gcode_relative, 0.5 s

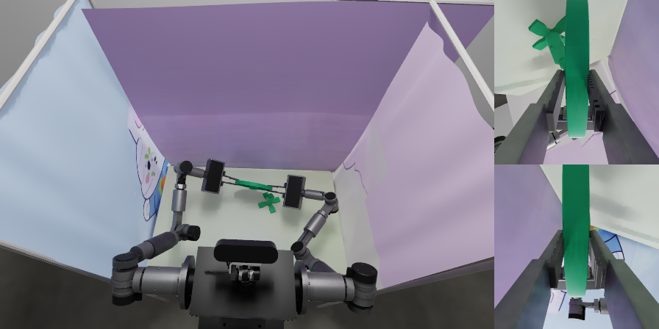R 494 -119 182, 31 85 -42, -91 15 -38, 18. L 519 56 192, 10 -82 -56, 91 -15 38, 18. Camera -113 4 1416, 52 0 -86, 3 -100 2

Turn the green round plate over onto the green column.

T1 G91 G1 X-8.7 Y-20.6 Z-3.1 A-3.4 B-19.4 C-2.8 S0.0
T2 G91 G1 X-0.5 Y-21.6 Z-5.1 A-3.4 B-19.8 C-2.9 S0.0
